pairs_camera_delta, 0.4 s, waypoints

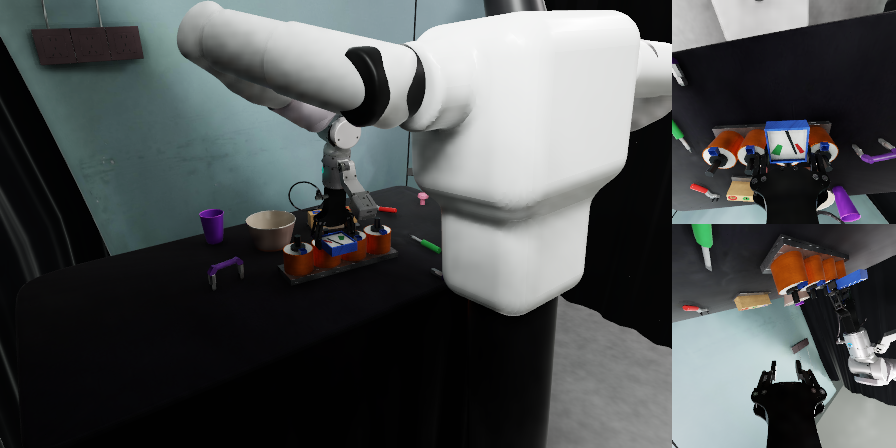R 192 -127 1124, -92 0 40, -39 8 -92, 36. L -8 36 1051, -5 87 49, -89 19 -42, 64. Camera 525, -1 -92 -39

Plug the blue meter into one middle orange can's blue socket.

R: position x=+0 y=+0 z=+0 rotation rx=+0.0 ry=+0.1 rz=+0.0 grip=+1 | L: position x=+0 y=-50 z=-19 rotation rx=+0.1 ry=+0.0 rz=+0.1 grip=-41
